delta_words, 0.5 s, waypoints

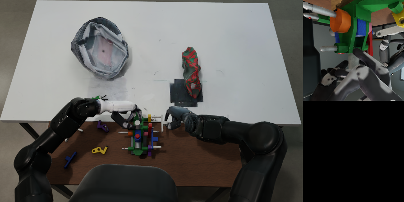R 63 997 455, -81 57 -11, -8 7 99, 13, tips -74 93 150, -80 131 159, -83 101 130, -110 121 131, -96 103 84. L -47 931 420, 69 28 -67, 70 -1 72, 20, tips 65 100 154, 69 143 159, 74 111 130, 101 133 132, 88 112 84. Camera 1102, 1 87 49, 100 -1 0

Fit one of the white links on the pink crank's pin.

R left 8 down 2 near 1 tipaway 0 close 13t500500500i500500500r500500500 L right 0 close 20t500499500i500499500m500500500
